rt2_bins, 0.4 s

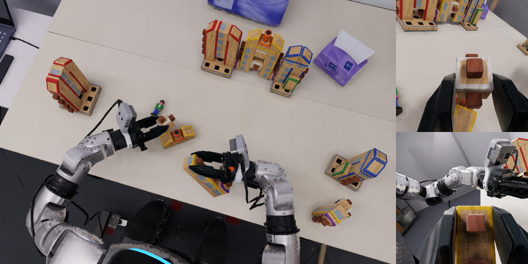R 254 41 183, -27 96 9, 83 28 -49, 31. L 320 168 114, 76 -60 -24, -50 -78 38, 31. Camera 137 -22 857, 26 12 -96, 43 -90 0

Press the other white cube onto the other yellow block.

0 128 128 128 128 128 128 255 97 115 132 107 117 99 255
